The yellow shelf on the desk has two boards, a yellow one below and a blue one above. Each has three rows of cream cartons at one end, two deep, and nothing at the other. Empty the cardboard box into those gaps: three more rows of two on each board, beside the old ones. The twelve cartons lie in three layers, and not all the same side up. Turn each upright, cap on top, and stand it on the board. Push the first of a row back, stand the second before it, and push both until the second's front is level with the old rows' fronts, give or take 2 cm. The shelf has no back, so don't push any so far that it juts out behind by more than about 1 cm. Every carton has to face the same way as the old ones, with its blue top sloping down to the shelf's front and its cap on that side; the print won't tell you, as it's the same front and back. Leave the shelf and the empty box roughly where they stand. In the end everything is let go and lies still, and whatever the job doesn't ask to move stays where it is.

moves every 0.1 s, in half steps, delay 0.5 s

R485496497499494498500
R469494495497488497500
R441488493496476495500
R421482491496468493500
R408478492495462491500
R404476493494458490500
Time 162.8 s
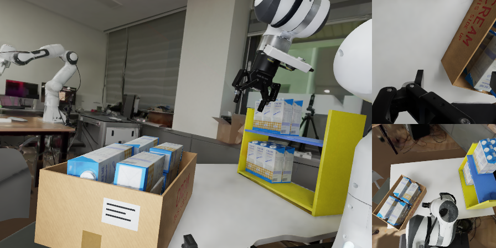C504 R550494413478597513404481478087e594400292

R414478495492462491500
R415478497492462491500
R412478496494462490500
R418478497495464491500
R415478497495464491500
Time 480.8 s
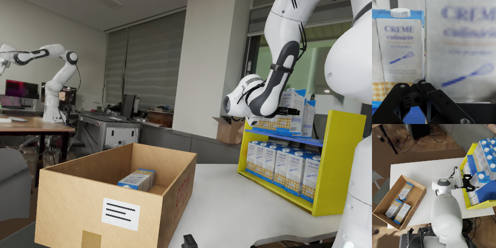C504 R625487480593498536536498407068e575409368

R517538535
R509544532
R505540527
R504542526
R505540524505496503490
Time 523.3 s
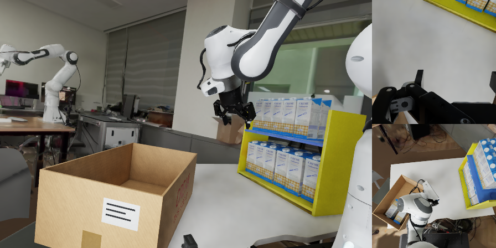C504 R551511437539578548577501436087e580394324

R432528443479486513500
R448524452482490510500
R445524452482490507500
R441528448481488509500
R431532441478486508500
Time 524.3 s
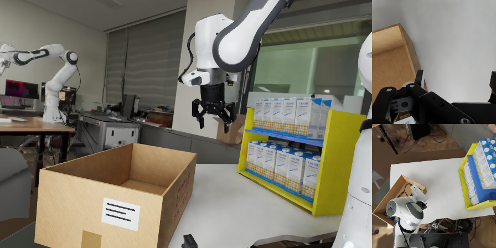C504 R527516420519591536587501451087e581394322

R438540459480490504500
R432542458479488503500
R421546455476486505500
R435540464480490501500
R433544465480488501500
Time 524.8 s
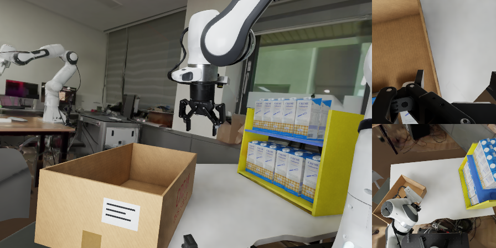C504 R515519410510596527591502459087e580394323

R429546461477488501500
R420550453474486501500
R435544464479490500500
R437554464479490500500
R438564461477490498500
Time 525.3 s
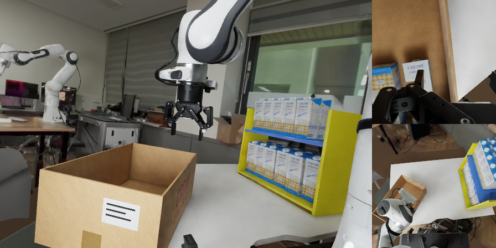C504 R504523402504598518594502467087e576394326

R431572457477488498500
R443564468482490497500
R450578472485492497500
R458592476485494497500
R458604473485494497500
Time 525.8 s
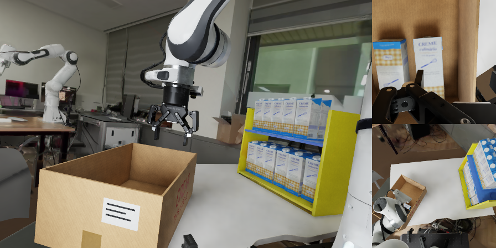C504 R492528394499600507597503475087e569395330

R466592479486494496500
R473598484489496496500
R478604487490498495500
R482610489492498497500
R485598489493500495500
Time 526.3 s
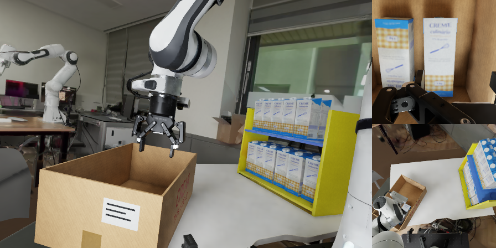C504 R484537388497600498598503481087e560398336

R489592491493500495500
R492582494493500495500
R495576494495502497500
R496568495496502495500
R499562496496502495500
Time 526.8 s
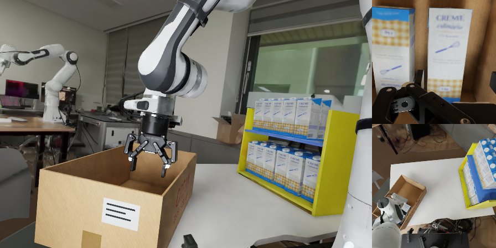C504 R480551386497600494599502484087e550403343

R499556496496500495500
R499550496496500495500
R500548494496500495500
R500548494496502495500
R500548494496502495500
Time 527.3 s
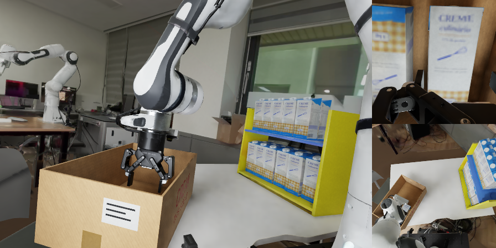C504 R480561385497600493599502484087e544408348

R500544494496502495500
R500538494496502495500
R500534494496502495500
R502530493496500495500
R502528493496500495500
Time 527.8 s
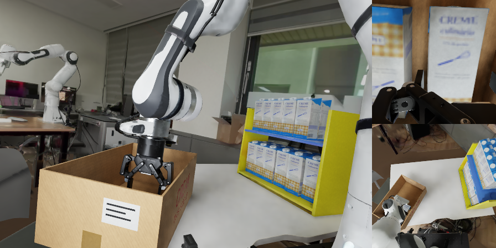C504 R479566385497600493599502484087e542411350

R502526493
R500518494
R499510496
hold
R500496500
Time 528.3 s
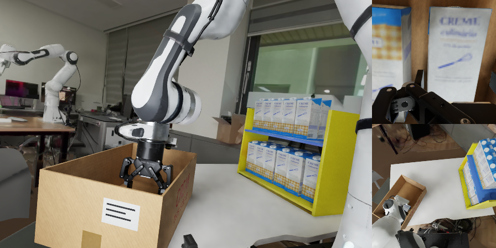C504 R479568385497600493599502484087e540412351

R503494500
R504494502
R506494500
R506496500
R506496500
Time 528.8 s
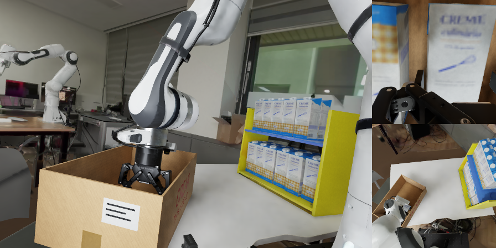C504 R479571384498600491599500484087e538414352

R504494499
R504494499
R503494497
R502494499
R502496499
R502496499
hold
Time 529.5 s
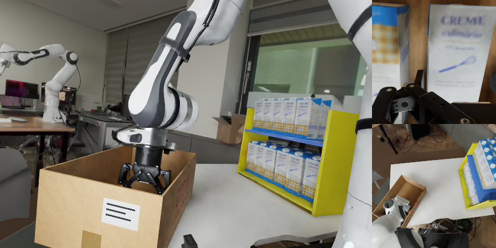C504 R479571385499600491599500484087e538414352

hold
hold
hold
R496510498500502500500
R489518496
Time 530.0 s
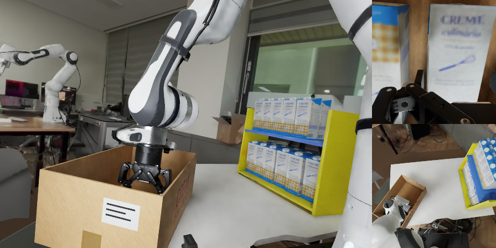C504 R479571385499600491599500484087e538414352

R487536491
R485552486
R484570485
R481582484
R478584487503506503500
R475582490503506503500
R475562495503506503500
R476544502501506504500
R477528507501506504460
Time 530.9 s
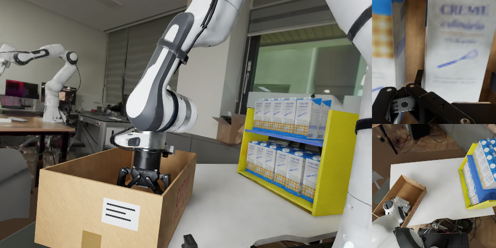C504 R480575381500600490599498485087e536416352

R477520510502506506460
R478518508502506506460
R487522503503506503460
R487522503501506502460
R489524502501506502460
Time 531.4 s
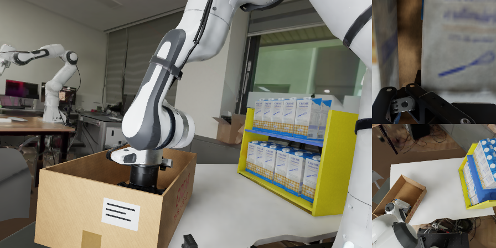C504 R479583378501600490599498485086e531422354

R489524502501506502460
R489524502501506502460
R489524502501506502490
R489524502501506502490
R489524502501506502490
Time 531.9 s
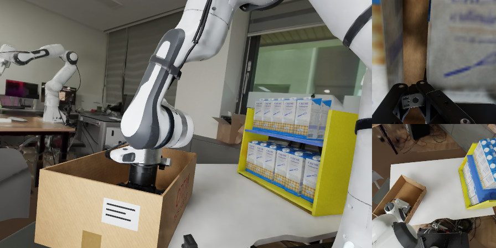C504 R478583379500600491599499485070e531422354

R489524502501506502490
R497492505501506502490
R504462507501506502490
R504428507501506502490
R505396506
R502364506
R501342504
R501332504
R505332503
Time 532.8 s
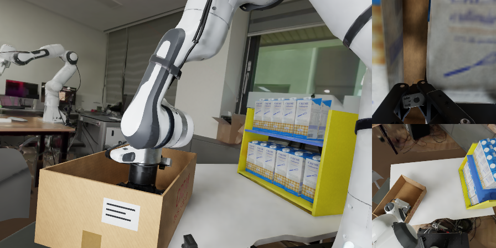C504 R478582379500600491599499485068e531421354

R510336502
R510342502
R514344507505502503490
R515346511507502502490
R525348523511502501490
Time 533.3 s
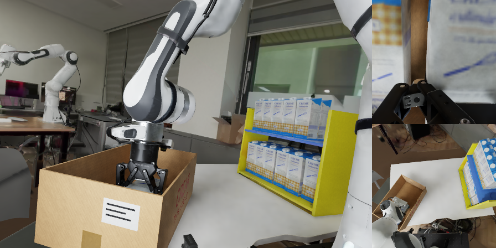C504 R477566380500599490599498484068e540411348

R533348535516504500490
R555354558526504499490
R574356576533504498490
R562390563527504498490
R562406560526504499490
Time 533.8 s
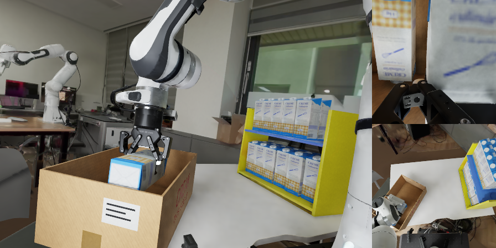C504 R478543379500599489599498484068e553401339

R559416560528504499490
R562418568533502498490
R548426559528502499490
R551424562530504501490
R552424566531504499490
